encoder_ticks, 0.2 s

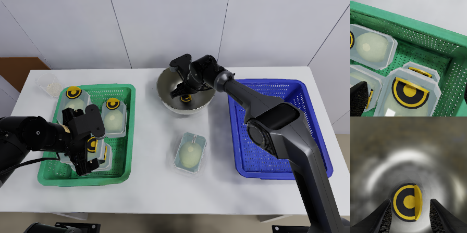R joints 31 142 -120 -4 50 1, 494 -3 53, 31 20 -93, 53 -85 0, 39. L joints -8 63 -43 -10 54 65, 225 242 199, 32 -15 -94, -89 -37 -25, 99. Camera 1 5 728, 50 4 -87, 2 -100 -4
2402,3660,677,2008,2613,2057,39,1955,2770,1562,1939,2662,2790,99

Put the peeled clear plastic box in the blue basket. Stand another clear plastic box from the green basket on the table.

2411,3598,734,1995,2613,2083,40,2151,2800,1512,1874,2750,3147,100
